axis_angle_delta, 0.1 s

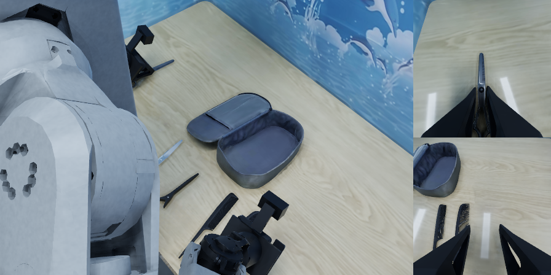R 286 -218 84, 69 12 -71, 15 -99 -2, 49. L 418 340 13, 72 -3 -69, -12 -99 -8, 18. Camera -72 -476 948, 39 47 -79, 77 -64 0

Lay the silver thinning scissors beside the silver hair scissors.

right position: 0.0 0.0 0.0; gripper: 5.0
left position: -0.1 -0.1 1.3; rotation: 0.12 0.79 0.60 0.1; gripper: 0.9
